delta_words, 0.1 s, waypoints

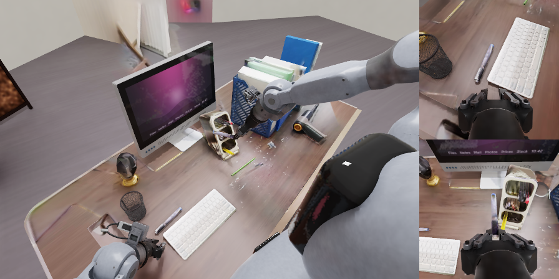R 109 669 683, -37 89 26, 64 4 77, 14. L -172 842 321, 18 85 50, 94 0 -34, 27. Camera 879, 0 71 71, 100 0 0

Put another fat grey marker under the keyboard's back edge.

R left 21 down 39 near 24 ccw 17 tipleft 4 close 14 L left 1 near 1 tipaway 0 open 1
